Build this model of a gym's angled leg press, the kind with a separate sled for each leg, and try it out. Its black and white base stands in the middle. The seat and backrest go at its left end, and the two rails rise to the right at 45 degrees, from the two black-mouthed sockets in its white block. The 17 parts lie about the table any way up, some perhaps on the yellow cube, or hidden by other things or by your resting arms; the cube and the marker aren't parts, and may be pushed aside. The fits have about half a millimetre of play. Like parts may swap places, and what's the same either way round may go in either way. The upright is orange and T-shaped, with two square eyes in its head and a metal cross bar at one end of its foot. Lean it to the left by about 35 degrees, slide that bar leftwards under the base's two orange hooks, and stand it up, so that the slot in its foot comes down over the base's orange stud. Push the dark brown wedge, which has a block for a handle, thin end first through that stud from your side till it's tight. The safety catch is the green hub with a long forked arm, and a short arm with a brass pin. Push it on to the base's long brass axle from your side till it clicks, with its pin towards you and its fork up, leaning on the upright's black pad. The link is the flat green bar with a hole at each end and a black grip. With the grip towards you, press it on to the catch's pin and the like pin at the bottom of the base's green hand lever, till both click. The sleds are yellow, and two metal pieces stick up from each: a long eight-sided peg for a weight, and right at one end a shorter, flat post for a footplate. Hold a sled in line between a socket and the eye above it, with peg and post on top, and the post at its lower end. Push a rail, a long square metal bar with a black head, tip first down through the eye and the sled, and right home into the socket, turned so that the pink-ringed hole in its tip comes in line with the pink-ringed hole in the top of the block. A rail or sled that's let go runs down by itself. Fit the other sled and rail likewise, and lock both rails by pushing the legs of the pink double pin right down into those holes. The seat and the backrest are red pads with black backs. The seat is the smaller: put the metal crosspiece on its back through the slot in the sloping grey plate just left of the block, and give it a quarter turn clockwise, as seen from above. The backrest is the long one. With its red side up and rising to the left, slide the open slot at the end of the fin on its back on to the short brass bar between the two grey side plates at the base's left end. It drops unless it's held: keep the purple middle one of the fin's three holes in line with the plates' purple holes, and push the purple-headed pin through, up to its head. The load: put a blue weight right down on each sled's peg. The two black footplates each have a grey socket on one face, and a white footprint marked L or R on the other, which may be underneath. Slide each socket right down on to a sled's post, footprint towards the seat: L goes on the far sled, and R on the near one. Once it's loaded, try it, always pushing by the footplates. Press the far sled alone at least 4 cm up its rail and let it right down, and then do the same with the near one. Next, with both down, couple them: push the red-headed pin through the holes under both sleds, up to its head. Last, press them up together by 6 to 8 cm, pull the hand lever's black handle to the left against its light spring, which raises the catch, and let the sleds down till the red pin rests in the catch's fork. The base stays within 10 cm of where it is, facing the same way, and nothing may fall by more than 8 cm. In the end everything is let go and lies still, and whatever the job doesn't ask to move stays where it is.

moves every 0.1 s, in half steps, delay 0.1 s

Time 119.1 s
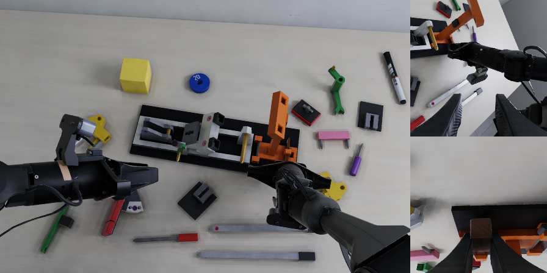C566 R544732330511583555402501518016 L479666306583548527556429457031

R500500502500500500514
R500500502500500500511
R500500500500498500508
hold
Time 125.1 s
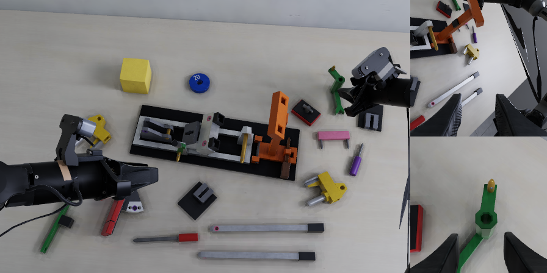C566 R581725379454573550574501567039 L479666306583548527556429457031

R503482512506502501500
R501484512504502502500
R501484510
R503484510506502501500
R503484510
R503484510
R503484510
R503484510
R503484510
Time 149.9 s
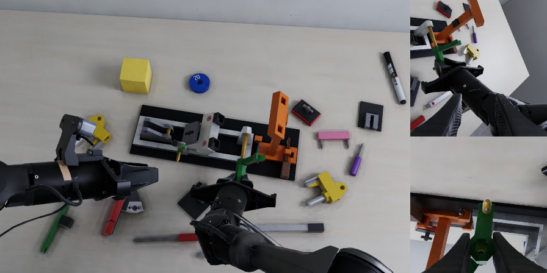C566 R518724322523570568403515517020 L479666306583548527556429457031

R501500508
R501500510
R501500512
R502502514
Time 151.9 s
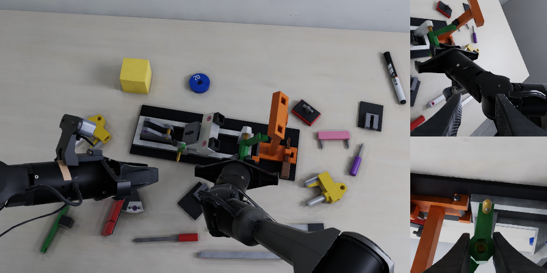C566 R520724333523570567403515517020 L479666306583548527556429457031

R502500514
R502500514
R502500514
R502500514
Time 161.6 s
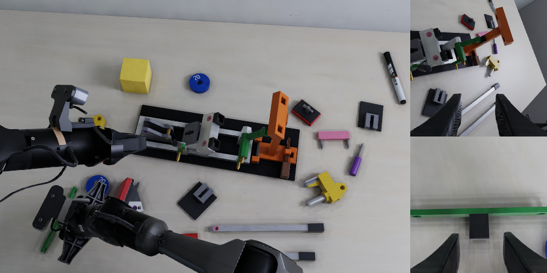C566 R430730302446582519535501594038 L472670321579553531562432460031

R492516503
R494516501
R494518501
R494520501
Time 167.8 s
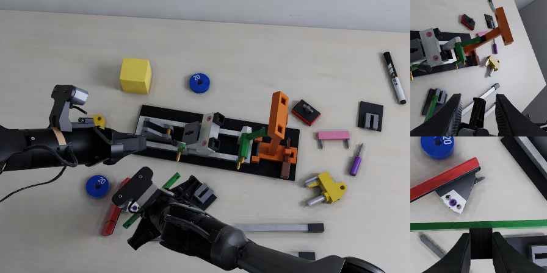C566 R478715307475588540573490568019 L472670321579553531562432460031

R569502542506552499490
R559504541506552501490
R553506540507552505490
R551512538507552507490
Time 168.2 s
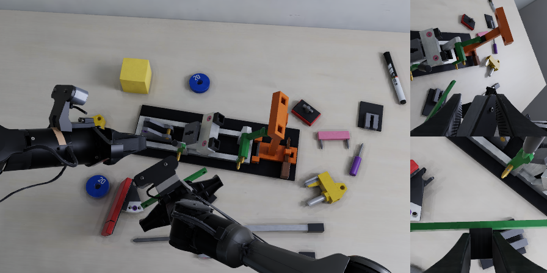C566 R487715313486587548588489545019 L472670321579553531562432460031

R548522535505552507490
R546530533505550505490
R544538529505550505490
R543542527505550505490
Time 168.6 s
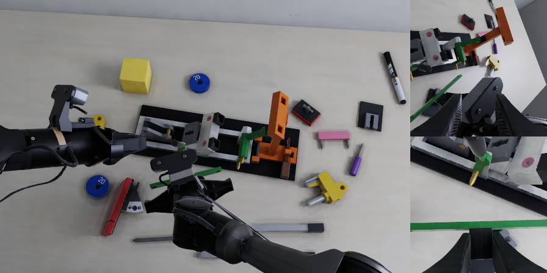C566 R492718318494584554598494520019 L472670321579553531562432460031

R541544523503548506490
R539540520503544506490
R532528514502530502490
R528522513504526502490
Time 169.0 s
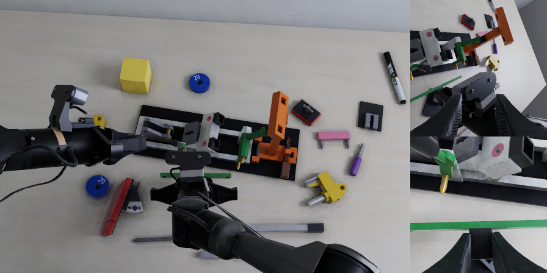C566 R496724321502583556600500497019 L472670321579553531562432460031

R527522511504522500490
R525518509502518498490
R525514511502514496490
R526510515502512496490
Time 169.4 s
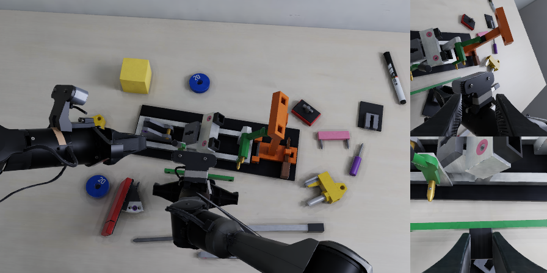C566 R498726322505582557599503487019 L472670321579553531562432460031

R522508518502510496490
R520506520502508496490
R519502522501504494490
R515498520
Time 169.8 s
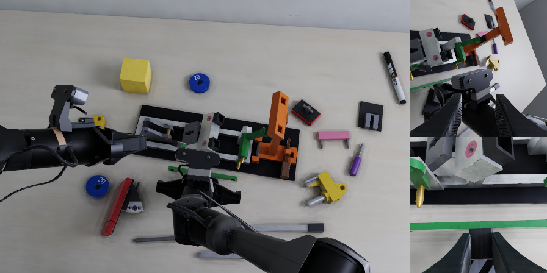C566 R499728324507582557599502484019 L472670321579553531562432460031

R510496517
R507496511
R509498509
R509498509
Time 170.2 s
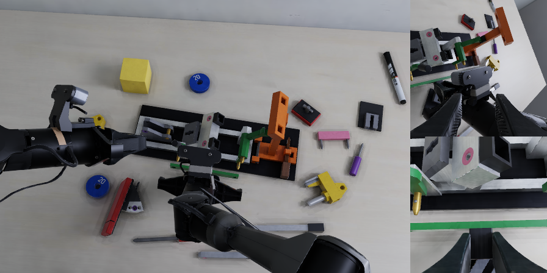C566 R500728325508582557599502483019 L472670321579553531562432460031

R509498509
R509498509
R509498509
R509498509
R507498507
R506498503
R504500502
hold
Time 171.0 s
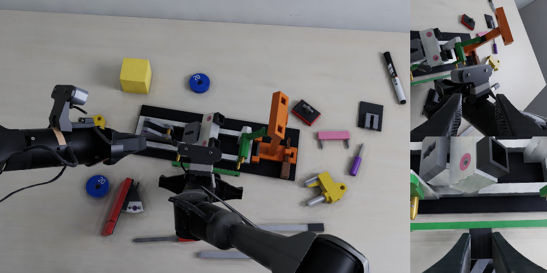C566 R501728326509582557599501483019 L472670321579553531562432460031

hold
R504500504
R505500505
R505500507
R505500507
R503500506
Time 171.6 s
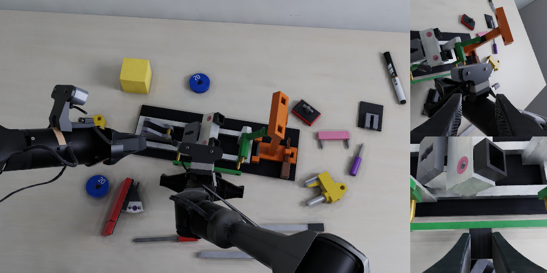C566 R501728327510582557599500483019 L472670321579553531562432460031

hold
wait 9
R498500502
R498500504
R499500506
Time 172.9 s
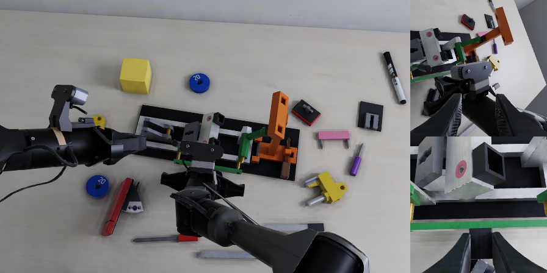C566 R502728328510581557599500483019 L472670321579553531562432460031

R501502506
R501502506
R501500506
R498500504
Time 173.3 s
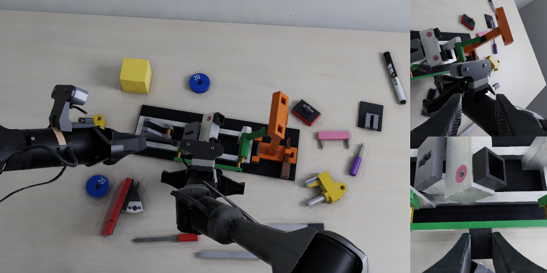C566 R502728329510581557599500483019 L472670321579553531562432460031

hold
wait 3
R500500504
R501500510
R502500514
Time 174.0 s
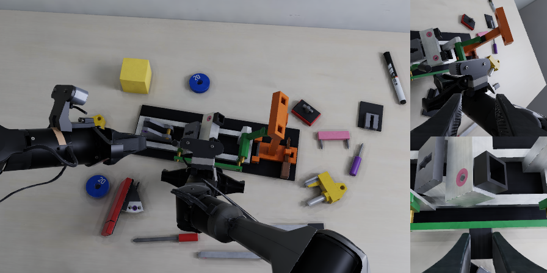C566 R502728330510581557599500483019 L472670321579553531562432460031

R502498516
R502498516
R502498516
R502500516
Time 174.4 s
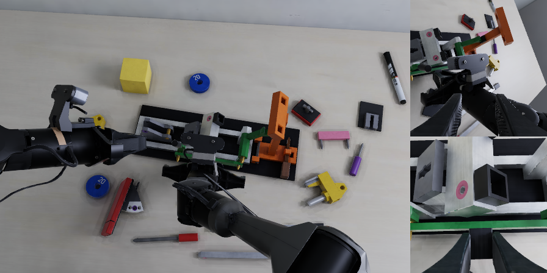C566 R502728332510581557599500483019 L472670321579553531562432460031

R502500514
R502498518
R505498522
R505498522
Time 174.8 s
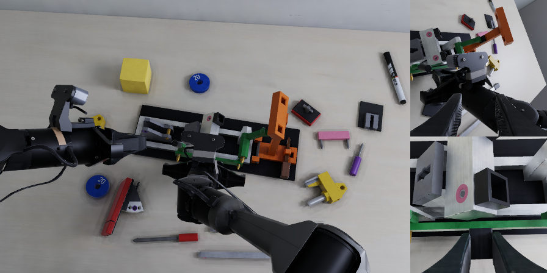C566 R502728333510582556598500483019 L472670321579553531562432460031

R500500500
R500500500500500500490
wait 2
R502502498
R501506492498500498490
R501506494498500498514
R501504494498500498510
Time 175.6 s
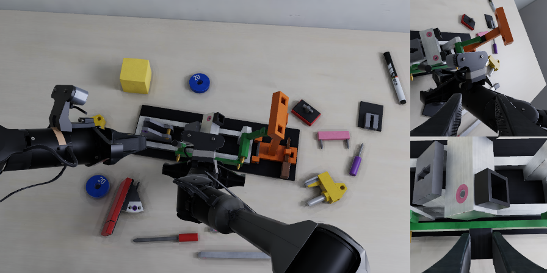C566 R502728333510582556598500483020 L472670321579553531562432460031

R499504494498500500507
R499504494
R499504494
R499504494
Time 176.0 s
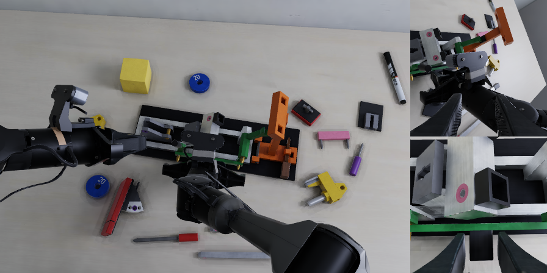C566 R502728332510582556599499483028 L472670321579553531562432460031

R498484484
R495464474
R510450463498506502500
R525440455498510504500
R553456451495518507540
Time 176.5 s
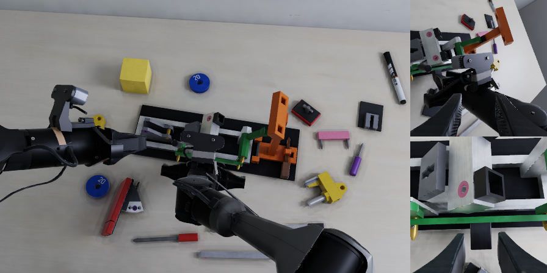C566 R502724330510583555598501482028 L472670321579553531562432460031

R573474449491526509540
R579488450489530509540
R585494454487534510521
R589496455487534510509
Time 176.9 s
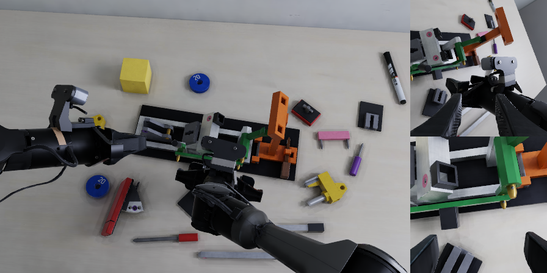C566 R511719322511585551596505471078 L472670321579553531562432460031

R585498456487532510500
R588504457487534508500
R588508457487536508500
R580508460489534505500
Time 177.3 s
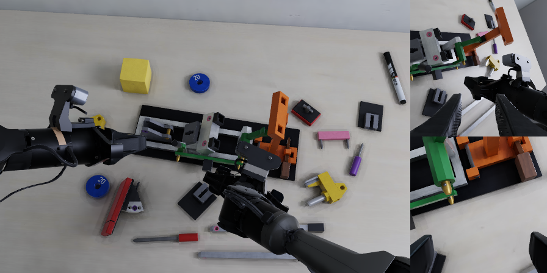C566 R524719316515589543589507455083 L472670321579553531562432460031

R582510460487536506500
R584512462485538506500
R573510467486532504500
R576510475485536506500
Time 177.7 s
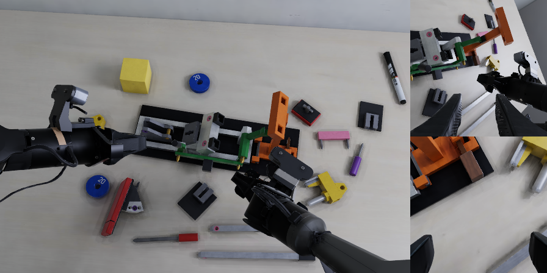C566 R537720311518592534579507439083 L472670321579553531562432460031

R583508484483538508500
R587506504481540512500
R585504518481536512500
R563500521485526512500
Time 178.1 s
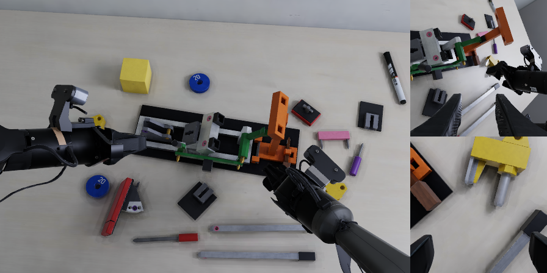C566 R549722311519596522563505423083 L472670321579553531562432460031

R554506528485522512500
R547514527485518510500
R545516523485516510500
R527512511489510507500
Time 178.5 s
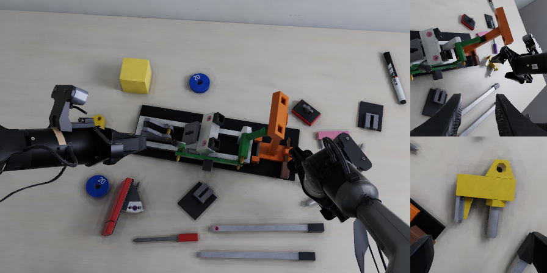C566 R559723317515598513552504414083 L472670321579553531562432460031

R523510507491508507500
R519510508493508505500
R521510508493508505500
R519510506493506505500
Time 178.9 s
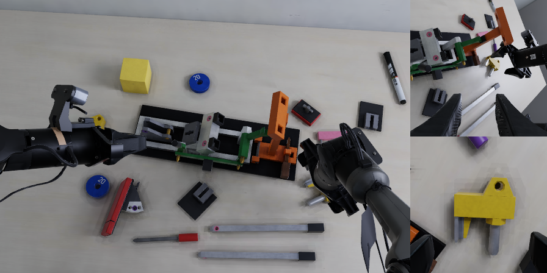C566 R563724320512599509547503412083 L472670321579553531562432460031

R517508504493506505500
R508506501494504503500
R508506499494504503500
R510506501495504505500
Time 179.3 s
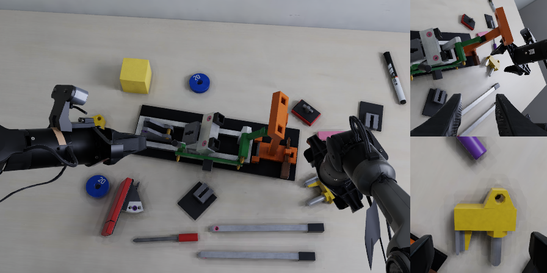C566 R566725321510599507544502410083 L472670321579553531562432460031

R512508503495504505500
R510506501495504505500
R504504498
R501502494
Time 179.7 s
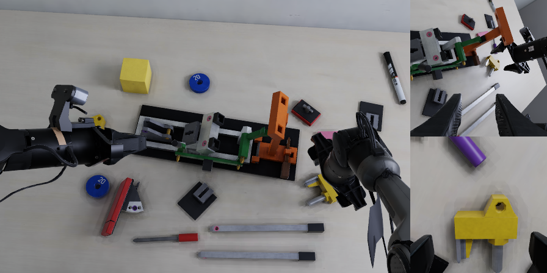C566 R567726322508600506543502410083 L472670321579553531562432460031

R499502494
R499502494
R499502494
R499502494
R499502494
R499500494
hold
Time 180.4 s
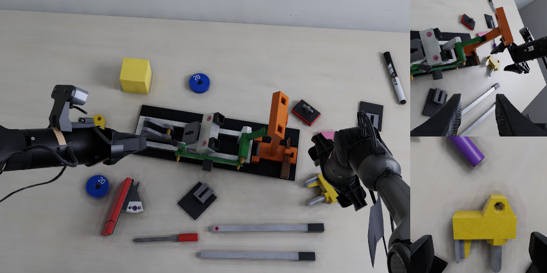C566 R567726322508600505542501409083 L472670321579553531562432460031

hold
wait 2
R502514500
R504528500
R502528500
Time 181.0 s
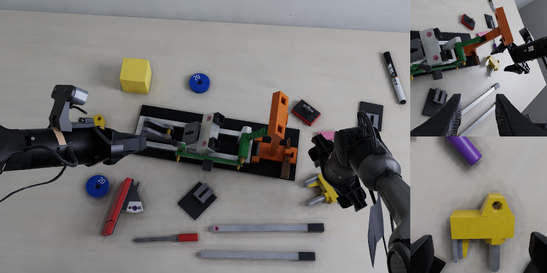C566 R568727321508600504542500409083 L472670321579553531562432460031

R502532500
R502530498
R504526498
R504524496
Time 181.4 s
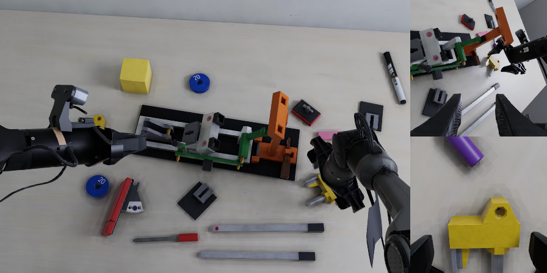C566 R568731322507600503542500409083 L472670321579553531562432460031

R504524496
R504522496
R504524496
R504524498
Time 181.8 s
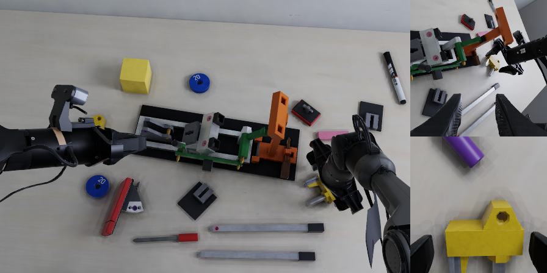C566 R568733322507600503542500409083 L472670321579553531562432460031

R504524496
R504518496
R504512496
R504508496500500498460
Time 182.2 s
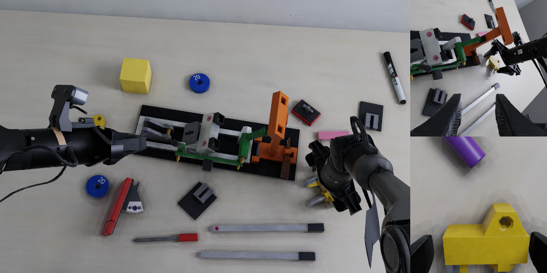C566 R568736322507600503542500409083 L472670321579553531562432460031

R504506496500500498460
R504506496500500498460
R504506496500500498460
R504506496500500498460
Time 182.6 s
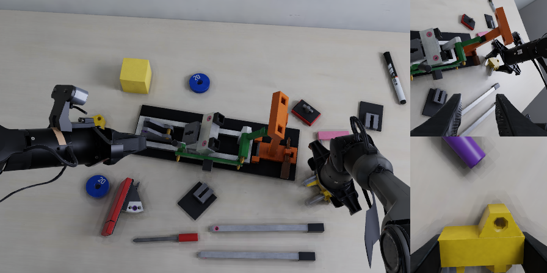C566 R568736322507600503542500409064 L472670321579553531562432460031

R504506496500500498460
R504506496
R504506496
R504506496
R502506496
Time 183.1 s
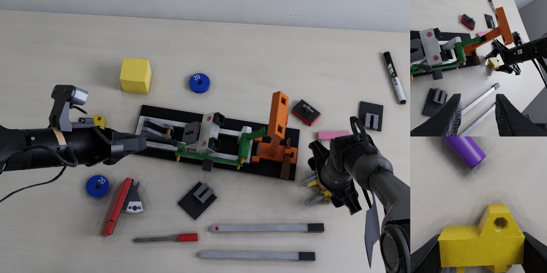C566 R568736322507600504542500409064 L472670321579553531562432460031

R502506496
R502506496
R502506496
R502506496
R502486498 L489490495506498503500
R500464500 L480480488513494505500
R480450484499506506490 L465466476523490509500
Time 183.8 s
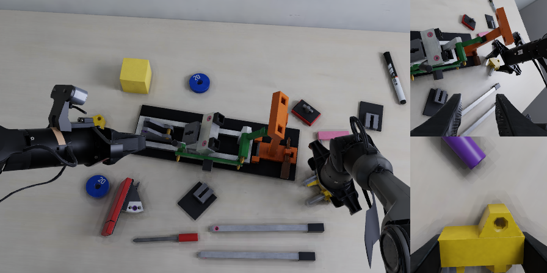C566 R568736322507600503542500409064 L472670321578553532562433460031

R459436475501514512490 L456456465529488511500
R457446481503514512490 L464470470521490510500
R446454470500518516490 L468488470519494510500
R441458457496518519490 L470502467520496512500
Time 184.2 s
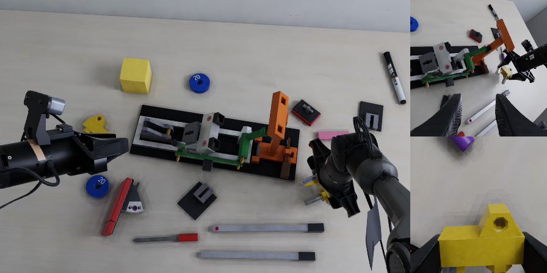C566 R564729319504600503537502407064 L466663317574552544568443454031

R433456445495522523490 L467506464524496515500
R425456446495520525490 L470516465526500519500
R421456449495520527490 L470526467524502519500
R420458451495518527490 L473534473525502521500
